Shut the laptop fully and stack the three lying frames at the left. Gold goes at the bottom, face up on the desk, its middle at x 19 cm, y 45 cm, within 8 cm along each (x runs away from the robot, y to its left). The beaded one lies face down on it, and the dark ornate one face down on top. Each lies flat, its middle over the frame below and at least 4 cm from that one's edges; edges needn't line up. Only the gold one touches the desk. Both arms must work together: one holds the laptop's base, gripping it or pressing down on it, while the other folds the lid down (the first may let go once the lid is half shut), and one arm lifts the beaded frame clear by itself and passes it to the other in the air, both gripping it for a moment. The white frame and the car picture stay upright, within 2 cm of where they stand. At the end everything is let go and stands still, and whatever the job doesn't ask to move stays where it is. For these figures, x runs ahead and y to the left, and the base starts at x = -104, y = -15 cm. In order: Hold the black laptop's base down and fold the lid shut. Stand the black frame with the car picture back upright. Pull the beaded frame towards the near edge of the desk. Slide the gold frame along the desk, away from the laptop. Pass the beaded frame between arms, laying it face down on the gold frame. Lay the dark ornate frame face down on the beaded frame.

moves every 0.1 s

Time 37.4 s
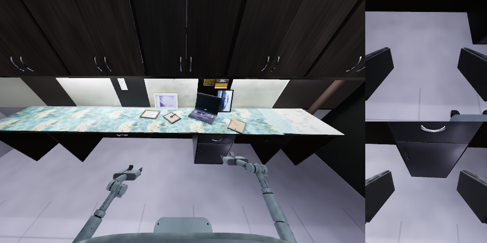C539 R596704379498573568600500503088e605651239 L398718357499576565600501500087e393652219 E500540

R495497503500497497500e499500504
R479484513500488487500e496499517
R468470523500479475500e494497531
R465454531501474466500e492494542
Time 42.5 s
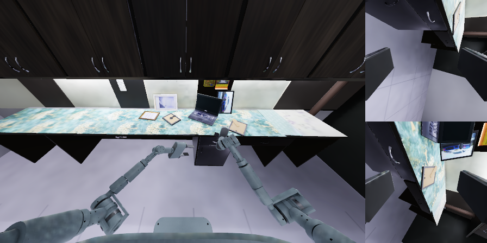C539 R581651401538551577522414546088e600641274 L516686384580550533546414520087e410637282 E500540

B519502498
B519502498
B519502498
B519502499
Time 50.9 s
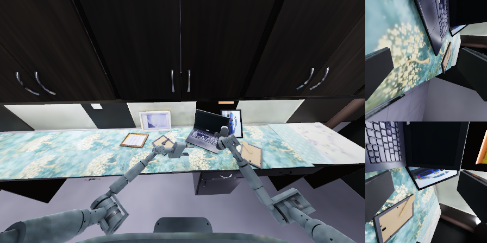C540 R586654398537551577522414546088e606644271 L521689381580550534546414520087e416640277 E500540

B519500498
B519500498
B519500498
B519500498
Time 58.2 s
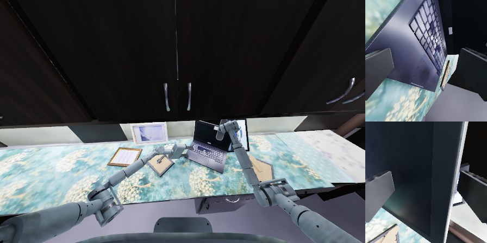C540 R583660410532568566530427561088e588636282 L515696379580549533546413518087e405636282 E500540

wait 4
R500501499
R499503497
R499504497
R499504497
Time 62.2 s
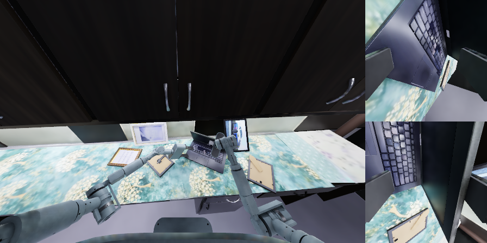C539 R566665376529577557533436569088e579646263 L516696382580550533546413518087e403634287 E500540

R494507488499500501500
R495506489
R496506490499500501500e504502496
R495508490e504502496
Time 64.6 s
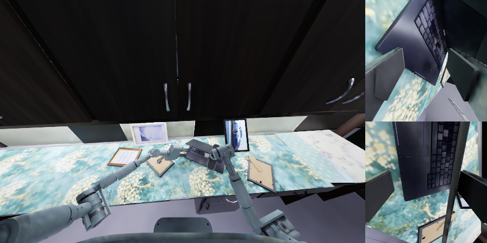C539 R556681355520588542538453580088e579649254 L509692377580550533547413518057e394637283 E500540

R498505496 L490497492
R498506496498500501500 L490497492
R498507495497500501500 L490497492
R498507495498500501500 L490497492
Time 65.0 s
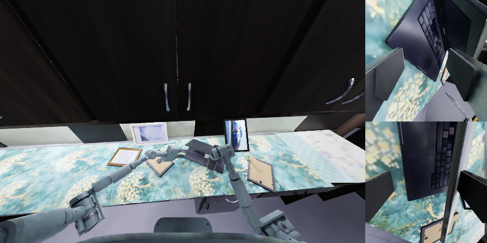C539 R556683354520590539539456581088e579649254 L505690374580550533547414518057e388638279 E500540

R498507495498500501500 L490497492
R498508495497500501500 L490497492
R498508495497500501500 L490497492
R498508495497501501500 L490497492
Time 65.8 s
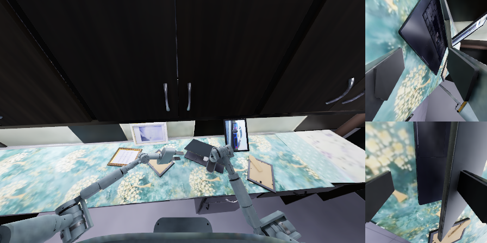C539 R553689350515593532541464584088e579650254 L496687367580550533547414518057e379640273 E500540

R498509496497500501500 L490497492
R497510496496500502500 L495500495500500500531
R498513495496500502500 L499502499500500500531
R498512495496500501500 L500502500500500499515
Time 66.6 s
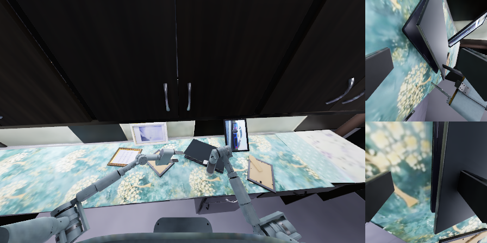C539 R553700346511597521542476587088e579649254 L494688365581550532546413518088e376640271 E500540

R499514497496500502500
R500512498497501501500 L500501500
R500508498496500502500
R499505498495500503500e505498509 L500501500
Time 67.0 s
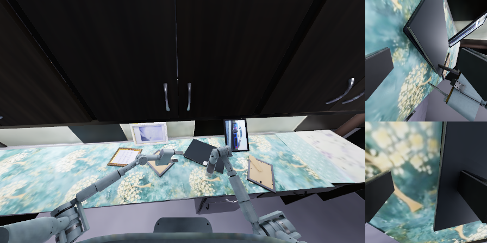C539 R552704345508599515543483589088e579649256 L494688365580550532546413518088e376640271 E500540

R499504500e505499507 L500501500
R502505501 L500501500
R500504500
R500502499
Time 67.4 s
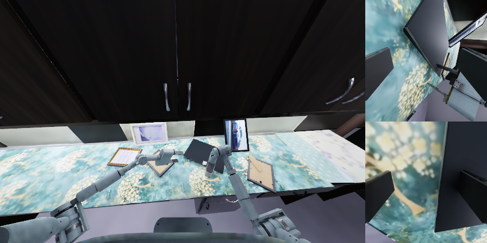C539 R551705345506599513543485589088e580649257 L494688365580550532546413518088e376640271 E500540

R500502499
R500502500
R500502500
R500502499
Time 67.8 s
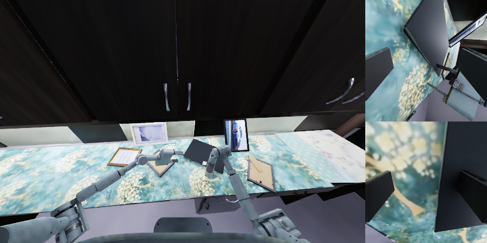C539 R551706345506599513543485589088e580649257 L494688365580550532546413518088e376640271 E500540

R500502499
R500502500
R500503500
R500503499
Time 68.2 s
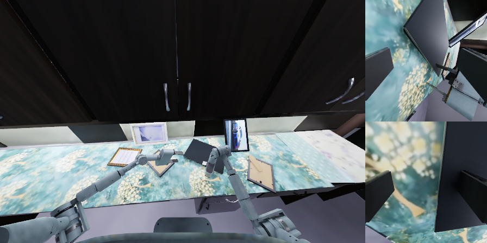C539 R551706345506599513544485589088e580649257 L494688365580550532546413518088e376640271 E500540

R500502499
R500502499
R500502499
R500502499
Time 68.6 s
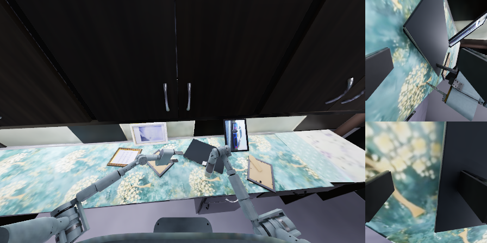C539 R550706346506599514544485589088e580649257 L494688365580550532546413518088e376640271 E500540

R500497499
R501493499
R501491500
R500492500
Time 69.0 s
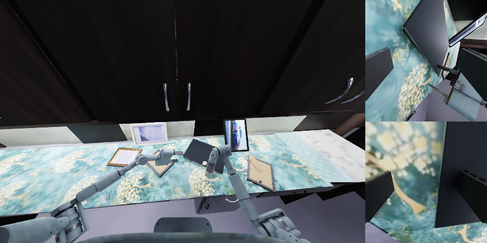C539 R551704345506599513543485589088e580649257 L494688365580550532546413518088e376640271 E500540

R500493500
R500493500
R500494500
R499495501
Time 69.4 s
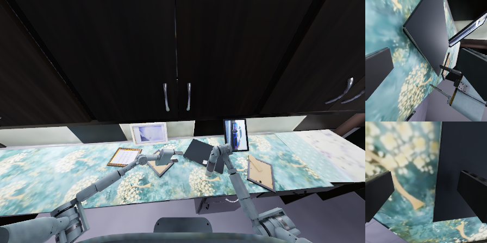C539 R551702345507599513544485589088e580648258 L494688365580550532546413518088e376640271 E500540

R499495500
R500495500
R500496500
R500497500
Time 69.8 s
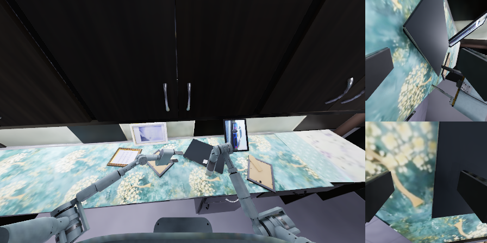C539 R551700345507599513544485589088e580648259 L494688365580550532546413518088e376640271 E500540

R500497500
R500497500
R500497500
R500497500
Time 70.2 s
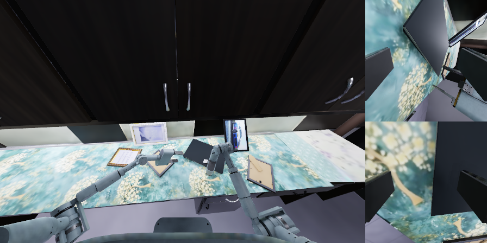C539 R552698345507599513544485589088e580648259 L494688365580550532546413518088e376640271 E500540

R500497500e504500504
R500497500e504500503
R499497501
R500498500
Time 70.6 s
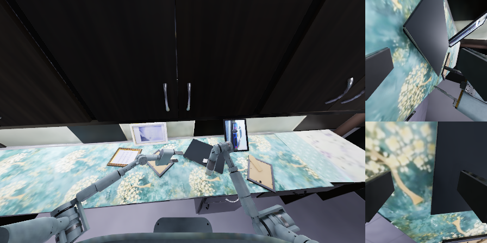C539 R551697345506599513543485589088e580648260 L494688365580550532546413518088e376640271 E500540

R500497500
R500497500
R500498500
hold
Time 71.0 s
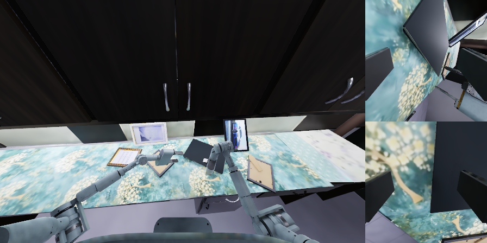C539 R551696345506599513543485589088e581647261 L494688365580550532546413518088e376640271 E500540

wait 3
R506501504500502500500e501500502
R522502517501509502500e505498506
R542503532503517504500e511497511
R562504542504523506500e516495515
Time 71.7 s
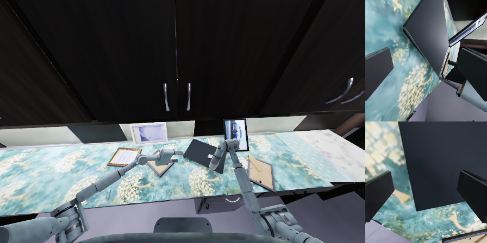C539 R564696355504599515559485579088e584646264 L494688365580550532546413518088e376640271 E500540

R578504546504528508500e520493519
R589502546505532509500e523491521
R594501543506533510500e524490520
R593499536507532510500e525489519
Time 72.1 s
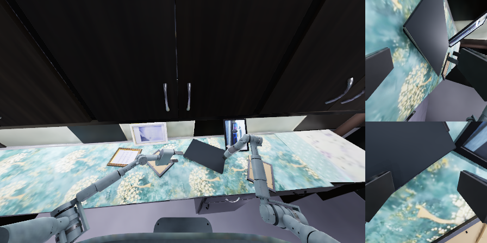C539 R601697375500597523590490541088e593643272 L494688365580550532546413518088e376640271 E500540

R585498527507530510500e523490516
R574498519506525509500e520490514
R555499513504518507500e516492511
R532499507502511504500e510495507
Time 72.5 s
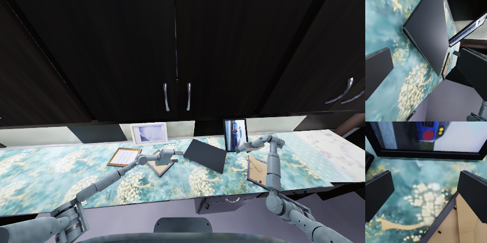C539 R631696382499595531600498508088e601639277 L494688365580550532546413518088e376640271 E500540

R512499502501504502500e504498502
hold
hold
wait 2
R499506502497500499494
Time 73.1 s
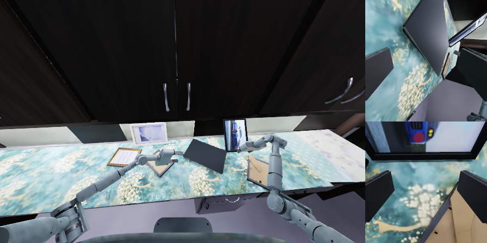C539 R633697383499595531600500506087e602638279 L494688365580550532546413518088e376640271 E500540

R498512505494500499494
R498512506494500500500
R498511506494500500492
R499511506494500500492
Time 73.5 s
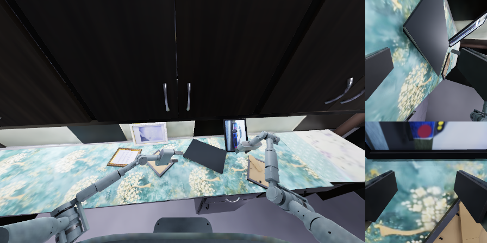C539 R630702385498598522600501507078e603633285 L494688365580550532546413518088e376640271 E500540

R498511505495500500500
R498507503497500500500
R499507502498500500494
R500508502498500500494
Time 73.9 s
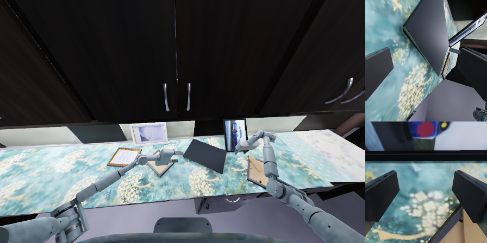C539 R630706386498598517600501507073e604630289 L494688365580550532546413518088e376640271 E500540

R499508502498500500500
R499507502498500500500
R500507501499500500495
R500506500500500500495
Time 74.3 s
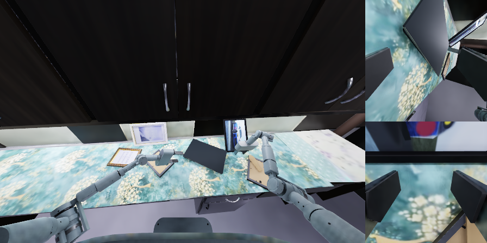C539 R629709387498599515600501507069e605628291 L494688365580550532546413518088e376640271 E500540

R500506499
R500506500
R500505500
R500504499
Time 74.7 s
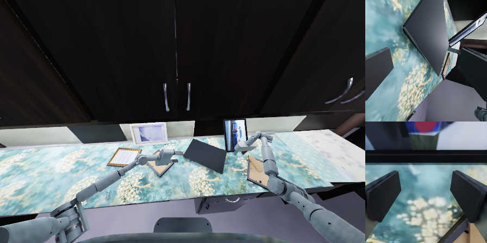C539 R629711387499599515600500507069e605628291 L494688365580550532546413518088e376640271 E500540

R500503501
R500502503
R499502503
R500502503
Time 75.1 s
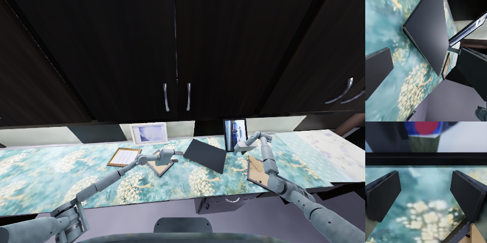C539 R629712388498599515600500507069e606627292 L494688365580550532546413518088e376640271 E500540

R500502503
R500501503
R500500504
R499500503
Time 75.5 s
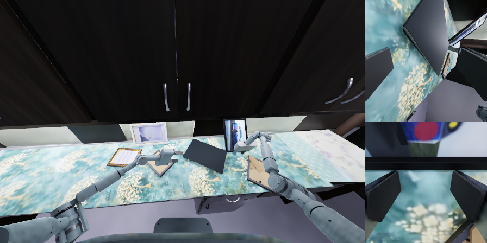C539 R629712389498599515600501507069e606625294 L494688365580550532546413518088e376640271 E500540

R499500503
R500500504
R500500504
hold
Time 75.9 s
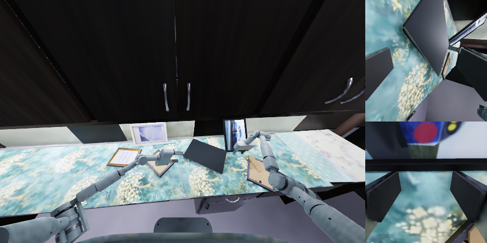C539 R629712391498599515600501507069e607624295 L494688365580550532546413518088e376640271 E500540

hold
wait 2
R500500503502500500500
R499500506503500500500
R499501507503501500500
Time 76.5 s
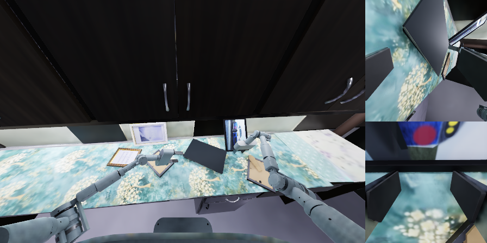C539 R630712393499598518600499507069e607624295 L494688365580550532546413518088e376640271 E500540

R499501507503501500500
R499500508504500501500
R499500509505500501500
R499501510505500500500
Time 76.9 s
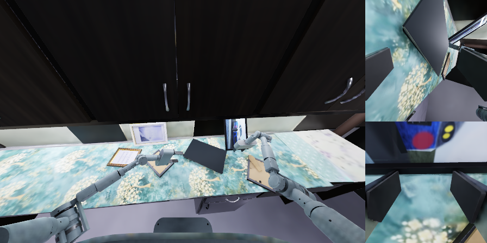C539 R631711397499597525600499507069e607625293 L494688365580550532546413518088e376640271 E500540

R498500511506500500500
R498500512506500501500
R498501512506500501500
R500500500500500500500 B500500500
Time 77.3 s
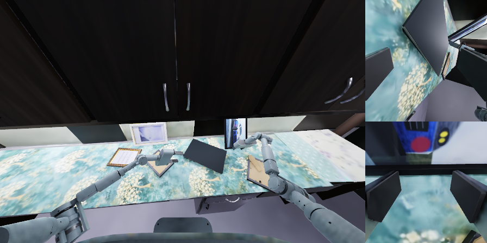C539 R631710400499595531600499506069e606627292 L494688365580550532546413518088e376640271 E500540

R500500500500500500500
R501498500
hold
hold
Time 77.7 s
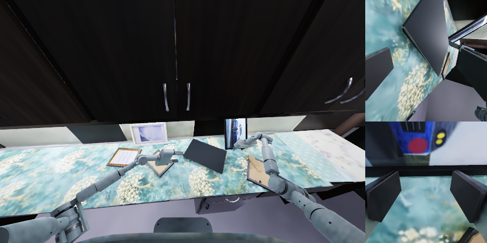C539 R632710400499595531600499507069e606627292 L494688365580550532546413518088e376640271 E500540

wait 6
R499503497497500500500
R498505493494500500500
R498504493493500500500
R498504494494500500500
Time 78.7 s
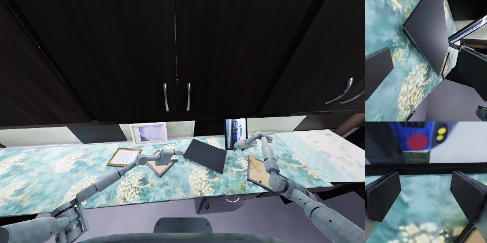C539 R633710398500596527600499506068e607626293 L494688365581550532546413518088e376640271 E500540

R500500500500500500500
R500500500
R503497500
hold
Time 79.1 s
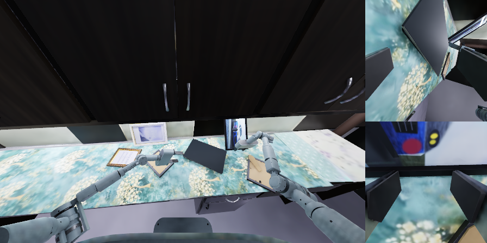C540 R633711395499596527600499506068e607626290 L494689362580550533546413518088e376641268 E500540

hold
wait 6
R500500498
R500499496
R500499496
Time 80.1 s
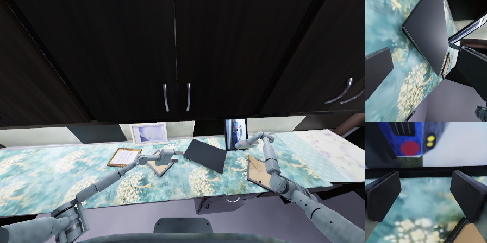C540 R634710394500596527600498506068e607627290 L494689362580550533546413518088e376641268 E500540

R500500497
R498500497
R498501497
R498501497
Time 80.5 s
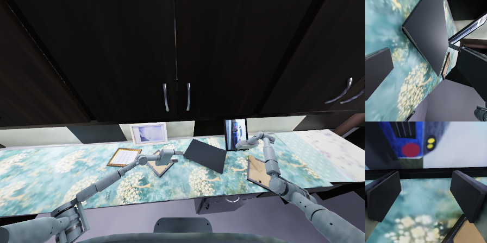C540 R634710393500596527600498506068e606628288 L494689362580550533546413518088e376641268 E500540

R498501497
R498501497
R497501496
R498501496
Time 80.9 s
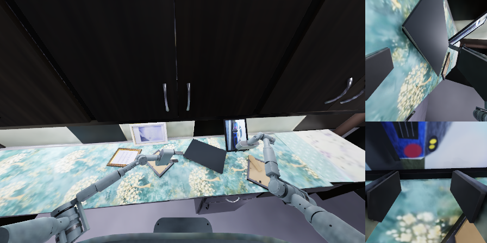C540 R633710391500596527600498506068e605630287 L494689362580550533546413518088e376641268 E500540

R498500497
R498500497
R498501498
hold
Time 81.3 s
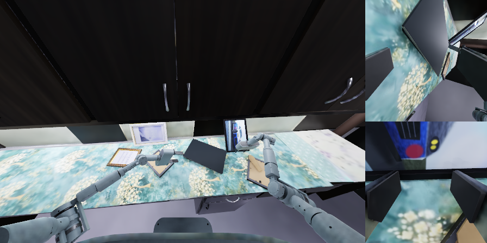C540 R632709391500596527600498506068e605631286 L494689362580550533546413518088e376641268 E500540

hold
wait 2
R499500502501501500500
R499499505502501500500
R499499506502500501500
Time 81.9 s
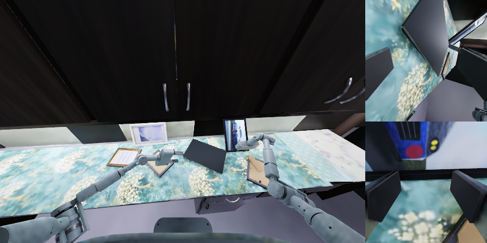C540 R632709391500596529600498506068e604631286 L494689362580550533546413518088e376641268 E500540

R499499506502500501500
R500499506503500500500
R499499506
R499499506502500501500
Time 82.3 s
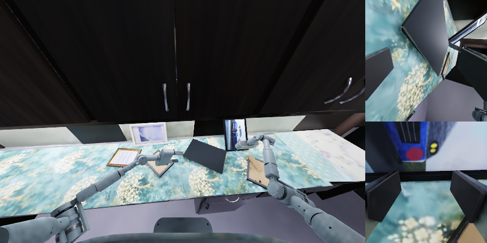C540 R632709394499595532600499506068e604631286 L494689362580550533546413518088e376641268 E500540

R499499507
R499499506502500500500
R499498507
R499499507502500500500
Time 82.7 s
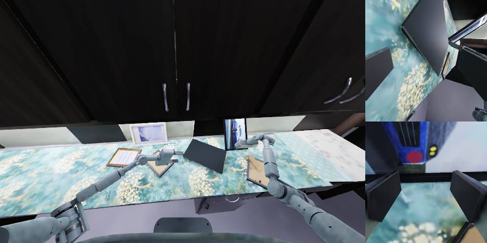C540 R631708397499594535600499506068e605630286 L494689362580550533546413518088e376641268 E500540

R499498507503500501500
R499499506
R499499506502500500500
R499499507503500500500
